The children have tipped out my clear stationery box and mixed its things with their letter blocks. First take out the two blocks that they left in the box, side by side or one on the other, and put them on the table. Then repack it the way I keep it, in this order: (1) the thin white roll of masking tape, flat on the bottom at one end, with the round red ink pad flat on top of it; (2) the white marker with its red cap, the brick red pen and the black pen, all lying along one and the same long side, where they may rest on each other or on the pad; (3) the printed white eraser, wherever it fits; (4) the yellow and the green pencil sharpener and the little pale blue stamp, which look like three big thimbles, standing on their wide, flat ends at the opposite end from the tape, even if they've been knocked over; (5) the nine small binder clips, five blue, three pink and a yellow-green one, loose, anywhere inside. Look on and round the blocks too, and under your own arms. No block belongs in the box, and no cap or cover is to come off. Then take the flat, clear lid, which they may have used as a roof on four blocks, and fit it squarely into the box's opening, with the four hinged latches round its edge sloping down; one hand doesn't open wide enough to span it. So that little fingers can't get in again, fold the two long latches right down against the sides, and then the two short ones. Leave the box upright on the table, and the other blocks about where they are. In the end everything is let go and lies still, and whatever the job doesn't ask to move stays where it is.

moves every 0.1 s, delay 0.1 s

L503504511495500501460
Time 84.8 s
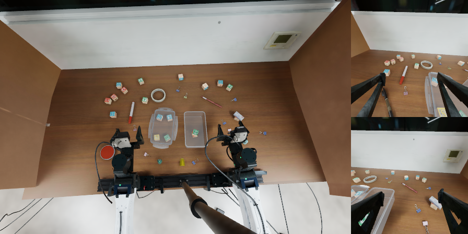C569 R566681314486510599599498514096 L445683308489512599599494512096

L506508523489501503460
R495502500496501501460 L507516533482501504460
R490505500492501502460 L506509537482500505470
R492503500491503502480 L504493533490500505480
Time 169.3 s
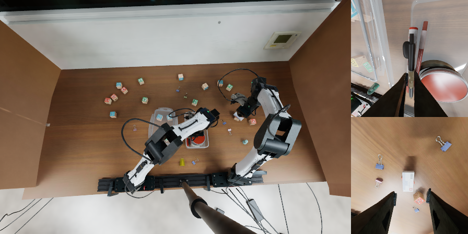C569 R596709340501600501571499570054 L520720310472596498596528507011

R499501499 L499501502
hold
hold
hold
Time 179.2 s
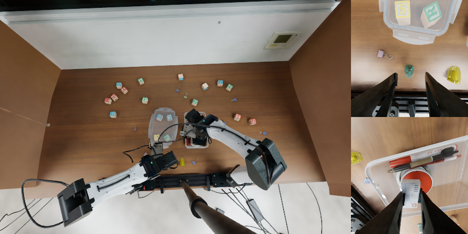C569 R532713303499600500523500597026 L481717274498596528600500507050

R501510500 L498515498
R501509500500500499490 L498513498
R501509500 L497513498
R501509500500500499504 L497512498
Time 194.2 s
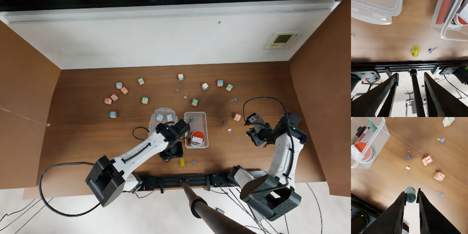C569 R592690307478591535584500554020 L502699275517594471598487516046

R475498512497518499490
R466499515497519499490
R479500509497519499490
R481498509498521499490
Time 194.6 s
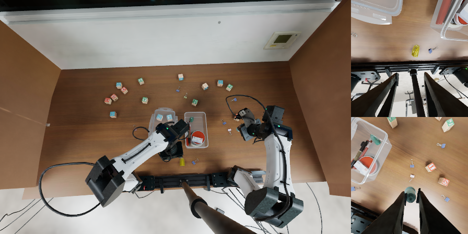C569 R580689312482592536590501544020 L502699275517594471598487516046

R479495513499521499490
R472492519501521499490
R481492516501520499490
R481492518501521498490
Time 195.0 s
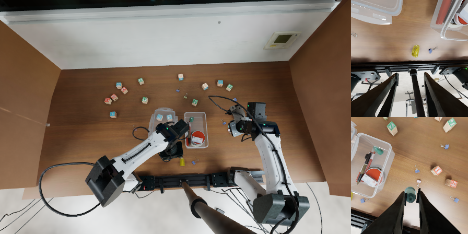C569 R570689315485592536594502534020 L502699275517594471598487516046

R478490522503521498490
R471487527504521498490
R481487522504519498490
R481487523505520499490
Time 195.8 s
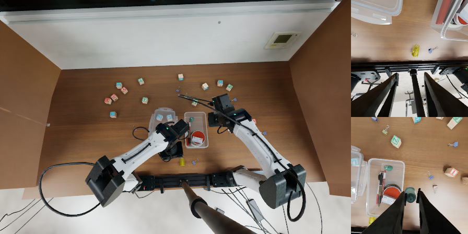C569 R550691324495594535600502509020 L502699275517594471598487516046

R475487526508519499490
R466488527507519499490
R477489522507517500490
R486502517507515499490
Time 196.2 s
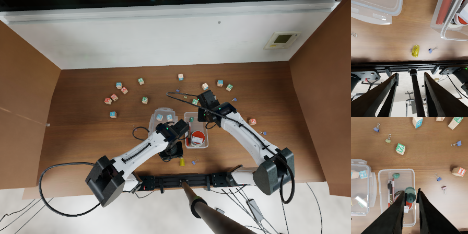C569 R538691330501593536600501494020 L502699275517594471598487516046

R492515514506513498490
R490527512504510497490
R496526505502508496490
R502531501501506496490
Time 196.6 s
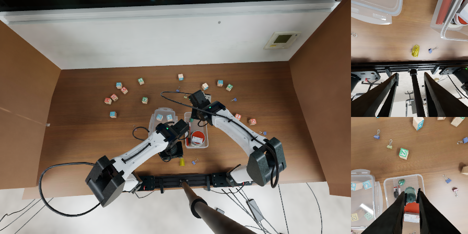C569 R534697333503592539599503486020 L502699275517594471598487516046

R503533502503505497490
R504537501502503496490
R506530498501503495490
R506524501501502495490
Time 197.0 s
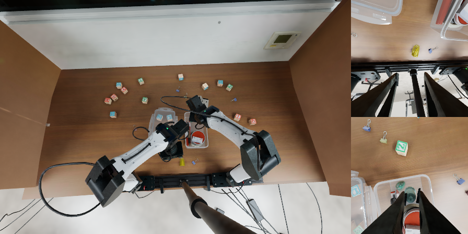C569 R534709334504592539598503483020 L502699275517594471598487516046

R506519504502502496490
R506519505502502496490
R508517503502502496490
R508514504502502496490
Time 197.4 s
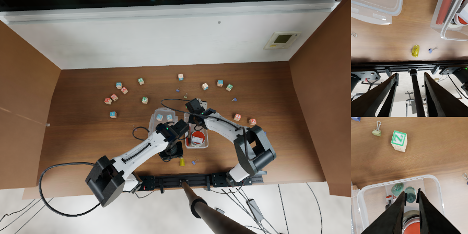C569 R533716334504592539598503483020 L502699275517594471598487516046

R508511504502502496490
R508509504502501496490
R508509504502502496490
R509509504502502496490
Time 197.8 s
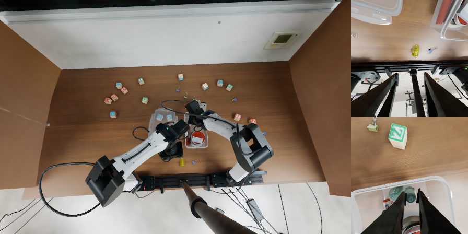C569 R533720334504592539598503483020 L502699275517594471598487516046

R509509504501501495490
R509506503501501495490
R508503504502501496490
R507500504502501496490
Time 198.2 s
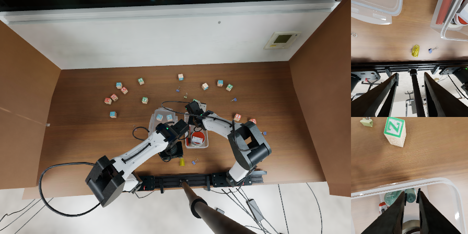C569 R534722335504592538598503483020 L502699275517594471598487516046

R508500503502502496490
R507500503502502496490
R508500503502502496490
R507500502502501496490
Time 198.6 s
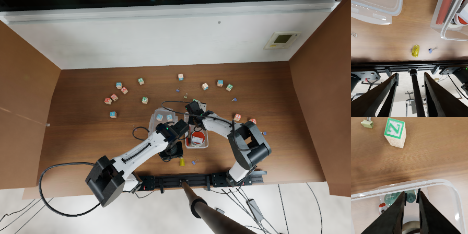C569 R534722335505592539598502482020 L502699275517594471598487516046

R505500502
R503500501
hold
hold
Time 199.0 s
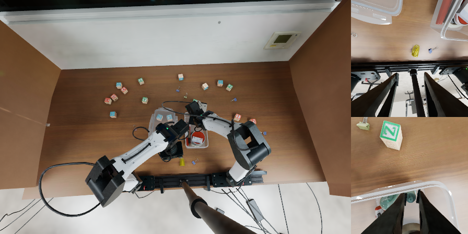C569 R535722335508591540598499481020 L502699275517594471598487516046

hold
hold
hold
R499500500499500501514
R499500500500500501511
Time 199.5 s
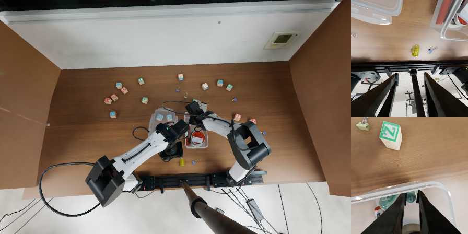C569 R536722335508591541598499482022 L502699275517594471598487516046

R499500500500500501507
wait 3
R499496499
R499493499
R499486497500500502500
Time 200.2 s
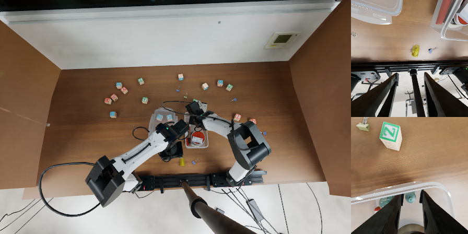C569 R536722335509591540598499481031 L502699275517594471598487516046

R497479495501499504500
R496467498504499506500
R495459501507500507500
R496456502509500507500
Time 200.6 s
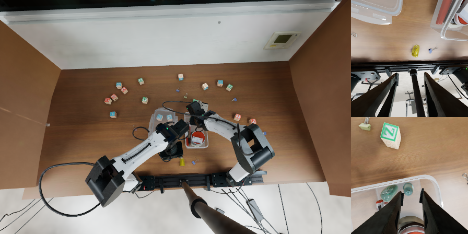C569 R536718334507591540598500482031 L502699275517594471598487516046

R497454502510500507500
R500457500506500505500
R503460499502500502500
R509468502498500499500 L510510497
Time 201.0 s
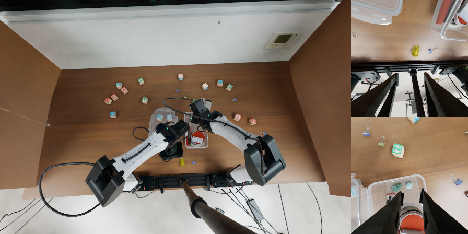C569 R537707332504590544598504482031 L502699275517594471598487516046

R512469509498500498500 L519520494
R510472511499500499500 L519522493
R502478510 L512525494497498502500
R496482509503498502500 L509525496498497502500
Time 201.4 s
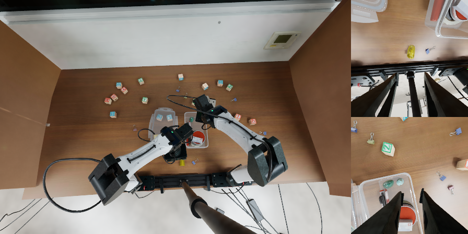C569 R543703332510592537598498480031 L507703273518594472598485514046

R495486507503498502500 L507524496498498502500
R495486507503499502500 L506521495497499502500
R495486507503499503500 L504518496497499502500
R495486507503500503500 L504516497
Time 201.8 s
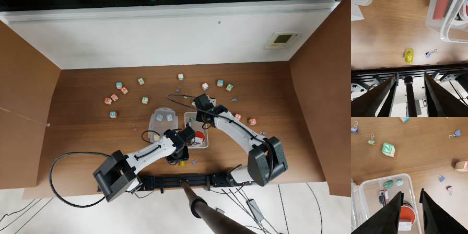C569 R543702332510592537598497481031 L510709273518594472598485515046

R495488506503500502500 L504515497
R497491503 L504514497
R499495501 L504514497
R499496500 L503513496
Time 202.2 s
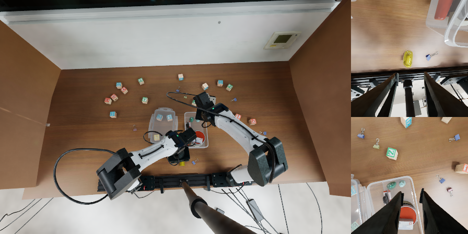C569 R542700334508592539598499481031 L511713272518594472598486515046

R499497500 L502511497
R500498500 L501508497
L501507498
L501506498
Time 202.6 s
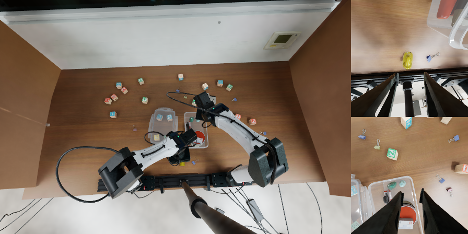C569 R542699334508591540598499481031 L511714272518594472598486515046

L501506498
L501506498
L501505498
L501503498
L501501499
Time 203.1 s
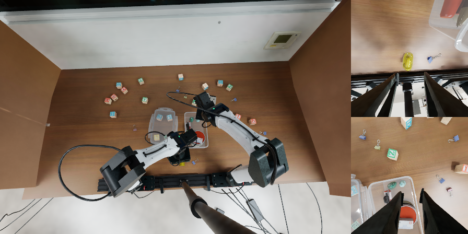C569 R542699334508591540598500481031 L512716272517594471598487516046

hold
hold
hold
L500508501500499500500
L500515501
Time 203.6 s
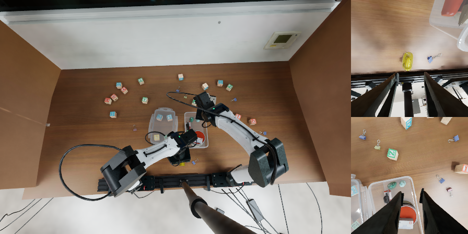C569 R542699334508591540598500481031 L512716272518594471598486516046

L498519499500498501500
L497516499
L498512500500498501500
L499510500
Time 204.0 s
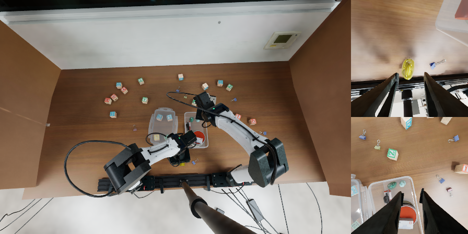C569 R542699334508591540598500481031 L512722272518594471598486517046

L499509500
L498509500500498501500
L498509500
L498508500
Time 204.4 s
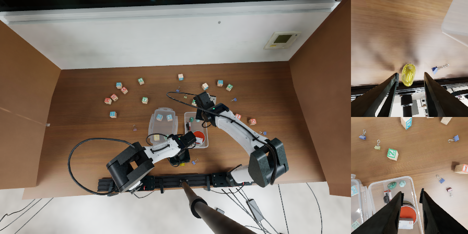C569 R542699334508591540598500481031 L512725272519594471597486519046

L499505500
L499502501
hold
hold
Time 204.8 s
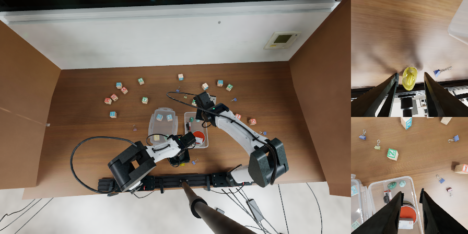C569 R542699334508591540598500481031 L512726271519594471597487520046

L499500501500500500470
L500500501500500500470
L500500501500500500485
L500500500500500500489
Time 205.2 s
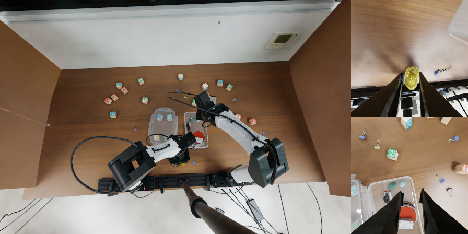C569 R542699334508591540598500481030 L512726271519594471597487520027

L500500500500500500489
L500500500500500500489
L502482503501500499490
L505463504
L505441511505500496490
L509425522511501491490
